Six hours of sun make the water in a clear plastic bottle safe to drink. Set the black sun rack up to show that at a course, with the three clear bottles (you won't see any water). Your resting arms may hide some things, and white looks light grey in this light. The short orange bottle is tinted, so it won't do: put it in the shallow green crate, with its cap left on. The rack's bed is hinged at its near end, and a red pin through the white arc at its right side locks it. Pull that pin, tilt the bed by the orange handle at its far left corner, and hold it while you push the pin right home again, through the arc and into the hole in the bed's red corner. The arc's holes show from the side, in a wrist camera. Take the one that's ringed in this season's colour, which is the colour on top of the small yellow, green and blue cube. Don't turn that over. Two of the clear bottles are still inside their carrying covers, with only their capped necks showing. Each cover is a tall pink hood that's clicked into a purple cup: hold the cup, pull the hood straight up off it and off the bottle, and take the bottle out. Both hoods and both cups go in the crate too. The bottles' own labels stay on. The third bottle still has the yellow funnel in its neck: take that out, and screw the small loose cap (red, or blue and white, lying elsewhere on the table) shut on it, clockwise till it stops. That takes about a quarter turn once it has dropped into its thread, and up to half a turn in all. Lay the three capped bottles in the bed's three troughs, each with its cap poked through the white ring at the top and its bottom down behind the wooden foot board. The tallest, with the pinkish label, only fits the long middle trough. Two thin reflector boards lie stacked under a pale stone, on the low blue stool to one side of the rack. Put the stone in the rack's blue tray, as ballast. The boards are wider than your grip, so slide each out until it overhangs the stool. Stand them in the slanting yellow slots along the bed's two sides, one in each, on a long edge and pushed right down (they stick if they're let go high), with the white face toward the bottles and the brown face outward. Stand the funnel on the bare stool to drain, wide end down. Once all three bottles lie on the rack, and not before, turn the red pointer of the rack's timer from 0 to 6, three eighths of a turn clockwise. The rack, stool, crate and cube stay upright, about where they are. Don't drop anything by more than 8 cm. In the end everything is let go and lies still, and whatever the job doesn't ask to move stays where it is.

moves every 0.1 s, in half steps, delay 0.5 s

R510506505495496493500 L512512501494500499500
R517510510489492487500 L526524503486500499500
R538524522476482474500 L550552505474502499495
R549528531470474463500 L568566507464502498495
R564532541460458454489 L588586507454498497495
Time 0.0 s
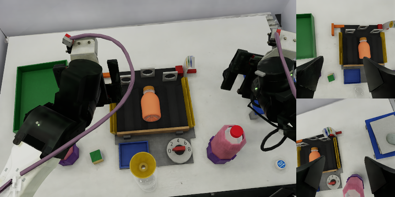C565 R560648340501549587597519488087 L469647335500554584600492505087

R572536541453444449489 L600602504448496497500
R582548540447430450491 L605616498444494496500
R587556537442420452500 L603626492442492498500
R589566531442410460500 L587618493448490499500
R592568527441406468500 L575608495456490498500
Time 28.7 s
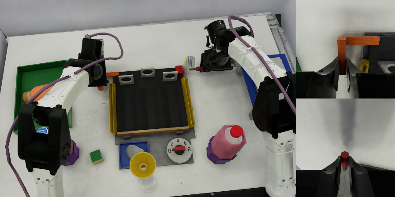C565 R553714387504597525506525403016 L455717375497587550600500507014

R498460496536500498490 L501424490532496503490
R496458496538502500490 L505418492534496503490
R495456491540502500490 L507416493536496502490
R495456489540504500490 L509414493536496502490
R493462489536504500490 L509414491538498502490
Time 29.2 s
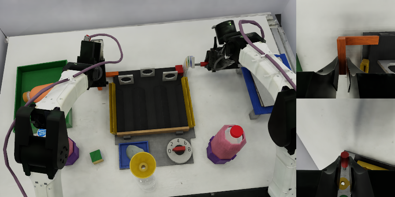C565 R554704384504592540505540408016 L454715374497583555600500506014

R492468495534504499490 L509414489538498500490
R496484500526504499490 L511414487540498500490
R498498502520504498490 L512416485540498498490
R499512506512504499490 L511422489538498498490
R499518506508504499490 L513430491534500497490
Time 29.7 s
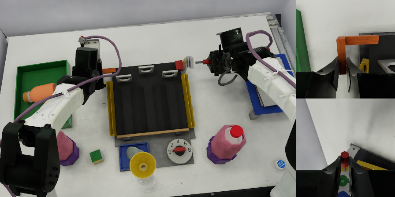C565 R554692380504581558506558419016 L454705371495572569600501506015

R497522506 L512440497528500497490
R498524504 L512448501524500496490
R498526504 L511458507519500496490
R500526504 L511464511515500495490
R500522504 L511468513513500495490
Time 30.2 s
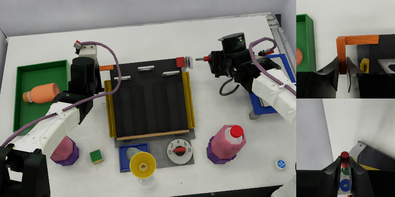C565 R553685378505573568506568427016 L454695366493557582600502507015

R497512506 L511468513513500495490
R495506506 L511468513513500495490
R498508504 L511468513513500493490
R500510500 L511468513513500495490
R502512498 L511468513513500495490
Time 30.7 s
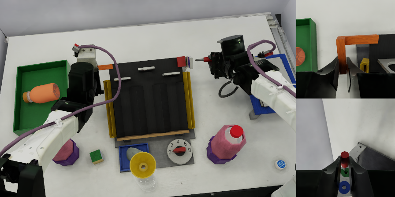C565 R553687378506572569505569428016 L454692364493552585600502507015

R502512498 L511470511513500495490
R502512498 L509470511513500495490
R502512498 L509472513511500495490
R502512498 L509474513511500493490
R502510498 L509476515511500493490
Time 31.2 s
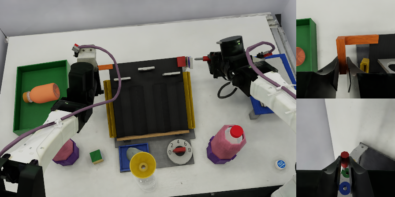C565 R553687379506570571505571429016 L454692364493552585600502507015

R502508498 L509476513511500493490
R502506498 L509476513511500493490
L509476513511500495490
L507478513509500495490
L505478513509500495490
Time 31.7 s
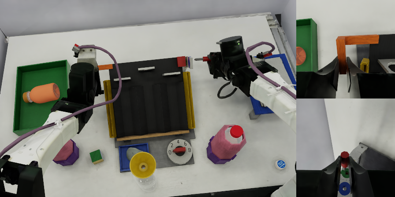C565 R553687379506571571505570429016 L454691364492551586600503507015

L505480513509500495490
L505482513509500495490
L503484510507500495490
L503486510506498497490
L501490508
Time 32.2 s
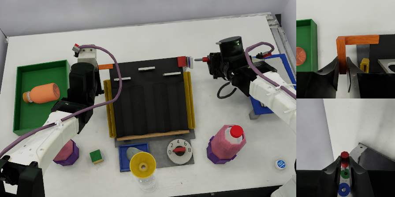C565 R553688379506571570505570429016 L454691364492551586600503507015

L499492506
L497492506
L498492504
R498500500500496504490 L498492504
R498500500499492506490 L500490502504500498490
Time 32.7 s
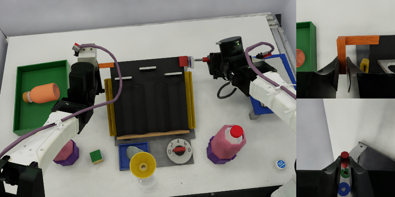C565 R553688379506571570505570429016 L455690365494549587600502507014

R494498499499490508490 L500490502
R490494501501490508490 L500490502
R488488503503490508490 L498492502
R486486503503490508490 L498492500
R488484503503490506490 L498492500
R491484505506492505490 L496494500
R493482505506494505490 L496494500
R493482507506494503490 L498494500
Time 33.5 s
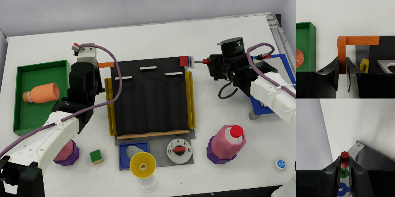C565 R553690378503573568505568427016 L455689365494548588600500507014

R493482507506496503490 L496496500
R495482508506496503490 L496498500
R495482508506498503490
R497484508506498503490
R497484506 L496502500
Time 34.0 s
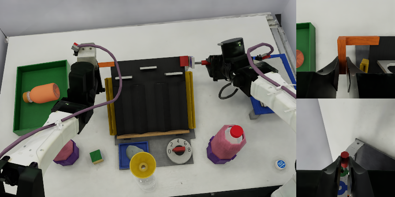C565 R552690377501574567505567426016 L455689365494547588600500507014

R498486504 L496504500
R500488502 L496504500
R500490502 L498504500
R500490502
R500490502
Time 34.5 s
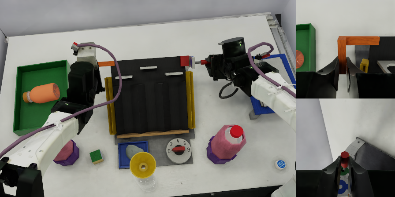C565 R551689378499573568506568427016 L455688365494547588600499507014

R500490502
R500490502
R500490502
R500490502
R500492502
R500492502
R500494502
R500496502
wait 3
R504500500500502500490 L500506502498500502490
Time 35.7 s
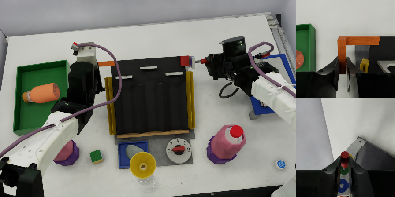C565 R551688378498572569505569428016 L455688365495547588600499507014

R508498501500504500490 L500510504496500502490
R508498501 L498510504
R508498501 L498510504
R506500501 L500510502
R504502500 L502510502
R504502498 L500510502
R504502498 L500508502
R504502498 L500508502
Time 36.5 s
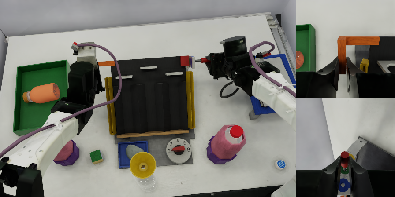C565 R551688378499572569505569428016 L455688366495546588600499506014

R504502498 L502508502
R504504498 L500508502
R502504498 L500508502
R502504498 L498508502
R502504498 L500508500
R500504498 L498506500
R500504498 L500506498
R500504498 L498506498
R500504498 L498504498
L498504498
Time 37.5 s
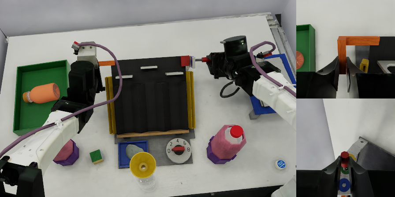C565 R552687379499572570504570428016 L456688366495547588600500506014

L498504498
L498504498
L498504498
L498504498
L500504498
L498504498
L498504498
L498504498
R502502498 L500506500496500500490
R504502498500502500490 L500508502
R504502498 L500508502
R504502498 L500506500
R504502498 L500504498
R504502498 L500504498
R504502498 L500504498
R502502498 L500504498
R502504498 L500504498
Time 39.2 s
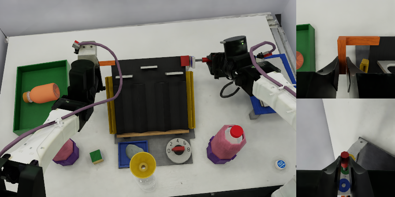C565 R552688378500572570504569428016 L456689367495548587600500506014

R500504498 L500504498
R500506498 L500504498
R500506498 L500504498
R500504498 L500504498
L500504498
L500504498
L500504498
L500504498
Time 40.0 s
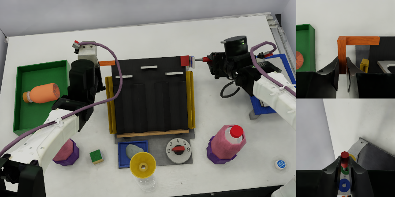C565 R553688378500572570504569428016 L456689367495548587600500506014

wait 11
R498500500
hold
hold
hold
hold
hold
hold
hold
hold
hold
hold
R494500499
R488502499498500500490
R488502499
R484502500
R478500500
R474502499
R472502499
R474502501
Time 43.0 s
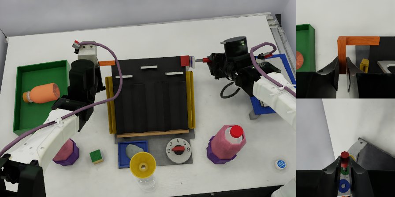C565 R553688378501572569503569428016 L456689367495548587600500506014

R474502501
R470502503
R466502503
R460502502496496500490
R455502504496494502490
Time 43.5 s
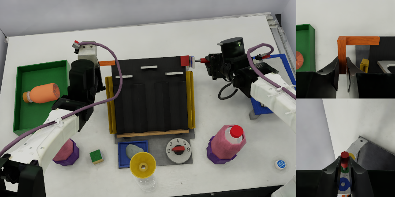C565 R551688378501572570503570428016 L456689367495548587600500506014

R451502503496492504490
R447504505495490506490
R447504505497490508490
R449504505497490508490
R449504505497488508490
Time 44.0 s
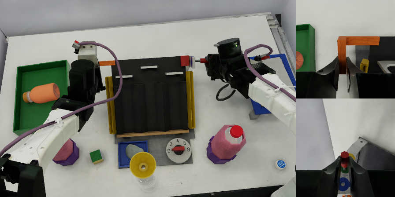C565 R551687377505571570502570429016 L456689367495548587600500506014

R449504505497488508490
R449504505497488508490
R449504505497488508490
R500500500500500500490
R500500500
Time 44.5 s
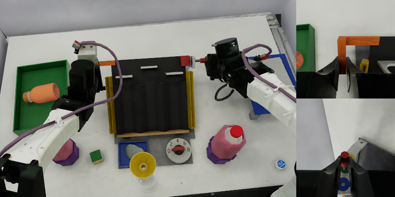C565 R551687377508571570502570428016 L456689367495548587600500506014

R520494502
R520494502
R520494502
R514494501
R508496501
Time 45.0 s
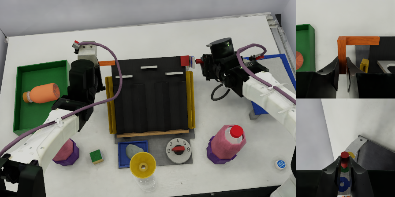C565 R547688378506572569503569428016 L456689367495548588600500506014

R500496500
R498496500
R494496501
R490496501
R490496501
R492496501
R492496501
R492496501
R492496501
R492496501
R492496501
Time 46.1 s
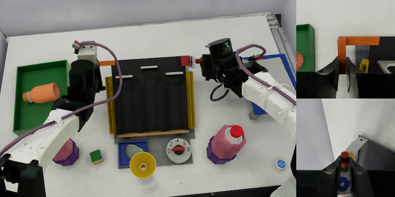C565 R547688377507572569502569428016 L456689367495548588600500506014

R492496501
R492496503
R492496503
R492496503
R492498503
R492498503
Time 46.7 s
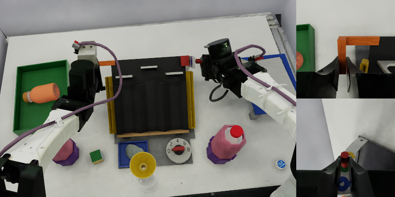C565 R547688377508572569502570428016 L456689367495548588600500506014

R494498503
R494498503
R494496503
R496498504
R496498504
R496498504
R498498502
R500500500500500500490
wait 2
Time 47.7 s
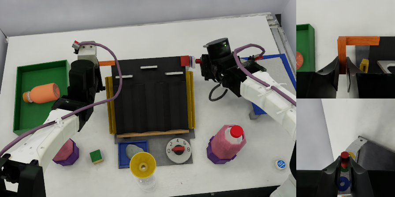C565 R547688377509572569503569428016 L456689367495548588600500506014

hold
R496500500
R492500499
R488500499
R484500498
R484498498
R488498499
R496498498
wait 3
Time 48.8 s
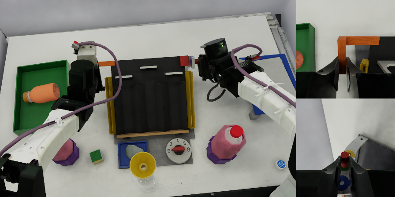C565 R544688377508572569503569428016 L455689366495549587600499507014

hold
hold
hold
hold
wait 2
R500498500500500500521 L500496502500500500523
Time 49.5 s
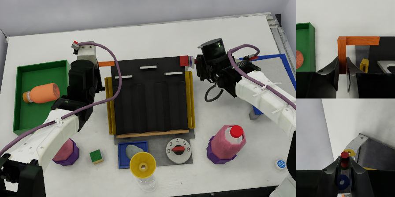C565 R543688377508572569503569428016 L455689366494549587600499507014

R500498500500500500521 L500496502500500500523
R500498500500500500519 L500498502500500500521
R519512496496502496500
R522516496494502495500 L502498502501496494500
R522516496494502495500 L502498502501496494500
R520516496494502495500
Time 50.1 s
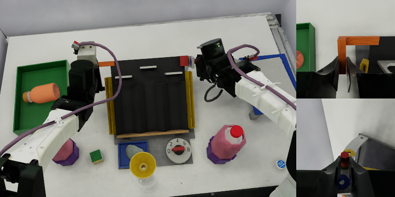C565 R541686378506571570502571429034 L455689366494549587600501506033

R517514494494502495500
R517514494495502493500
R515514493497502494500
R515514493497502494500
R516508479495500493500 L502496480
R517498470495500493500 L502492460498498502500
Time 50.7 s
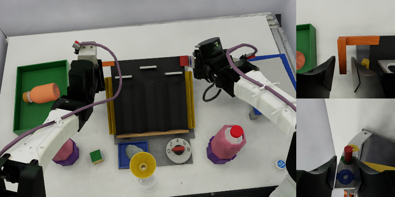C565 R540686378505571571502571429036 L455689366494549587600501506035

R518480460 L503476432
R516456455 L503466406
R514448463 L487456384491504507500
R509454469 L470452374489506509500
R508472477 L445444364485508513540
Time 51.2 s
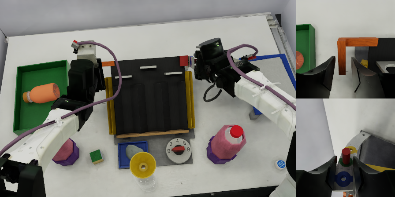C565 R541688377506572569502569428036 L455688367494548588600499507035

R506482480500502498500 L432438357482510516540
R501484486 L416452349478512520540
R501482490 L413466345476512522514
R499484492 L422486337474512520509
R499486492 L430498330474514516500
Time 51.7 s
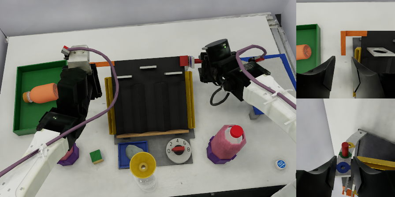C565 R544682372507572569503569428036 L455672352496542591600498506041

R499486494 L447540324469512509500
R499486494 L463574324466510503500
R499488494 L493614349462512496500
R498490496 L510648374459512490500
R498496498 L522654424461514484500
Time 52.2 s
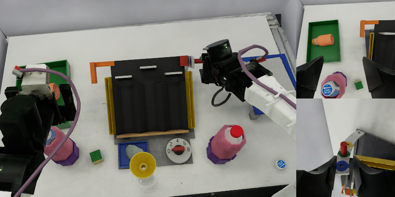C565 R545682370507573568503568427036 L437653326491540591600504508086

L522640460468512483500
L521608490475514487500
L518584506481512490500
L513560511486510495500
L511546515490510497500
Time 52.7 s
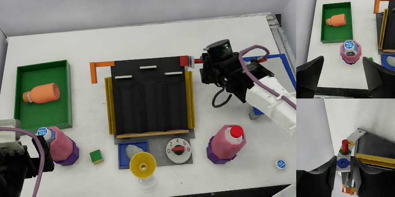C565 R545680370507572569503569428036 L428661295486547587599505513086

L509536515492510497500
L505532511492506497500
L503532506492504497500
L504532504492504497500
L504532502492506497500
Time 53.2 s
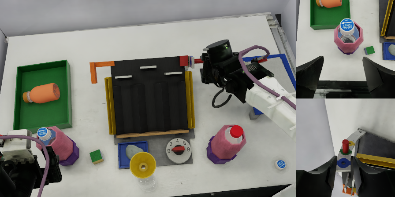C565 R545680370508572569502569428036 L429672294491554584599501510086

L506532503492506497500
L506526503492506497500
L506516503494504497500
L502506502
hold
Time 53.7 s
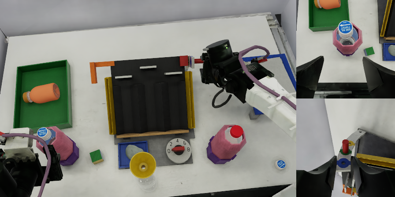C565 R545680370508572569502569428036 L429673295492554584600501509086

hold
hold
hold
hold
L501506506
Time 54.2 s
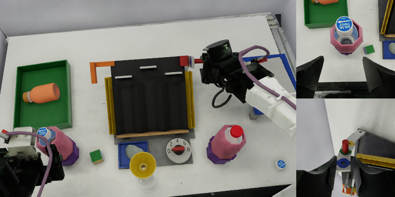C565 R545680370508572569502569428036 L430677296494557582600500507086

L503512514500496500500
L504518522500492500500
L501518526500488500500
L493516529502484498500
L485514531502482498500
L483512532504484498500
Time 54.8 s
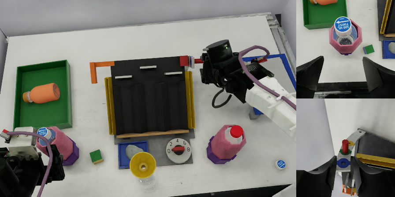C565 R545680370508572569502569428036 L430677296496557582600500505086

L485510533504486500500
L489510533504490500500
L489510533504490500500
L489508533504490500500
L489510533506490499500
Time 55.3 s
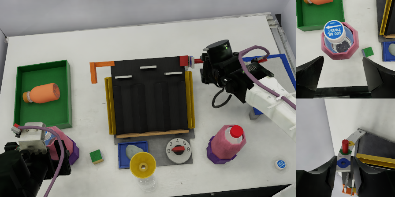C565 R545680370508572569502569428036 L432682300496558581600500505086

L491506527506492499500
L492502523506492499500
L492496515506492501500
L493492511504492500500
L493494505504492500500
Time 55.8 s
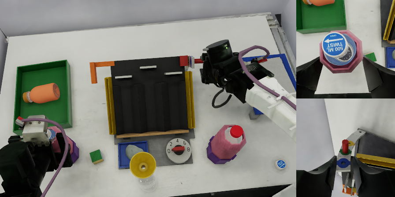C565 R545680370508572569502569428036 L431686306494559581600500507086

L494494503502492498500
L494496501502492498500
L494496501502492498500
L494496501502494500500
L496496502
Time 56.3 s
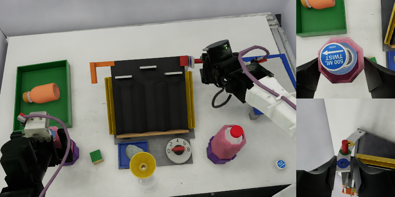C565 R545680370508572569503569428036 L431687309494558582600500507086

hold
hold
L500498500500500500460
L502498500500500500460
L502498500500500500460
